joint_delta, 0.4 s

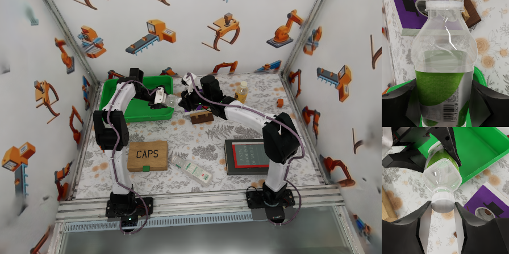R joints 36 105 80 4 -20 -5, 414 53 198, 52 78 -35, 83 -56 -3, 31. L joints -7 123 107 -59 55 107, 467 132 139, 7 -84 -53, -85 23 -48, 55. Camera -193 27 950, 52 -1 -85, -5 -100 -2

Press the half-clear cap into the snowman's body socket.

R496457484473474450496 L499501504491514504498
